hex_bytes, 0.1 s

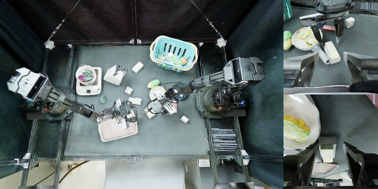R 99 986 224, -38 88 -29, 58 -1 -82, 50. L -16 889 193, 86 46 23, 25 1 -97, 45. Camera 1015, 0 95 31, 100 0 0

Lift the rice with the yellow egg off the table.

8018038238008008003E080080080080080080050B
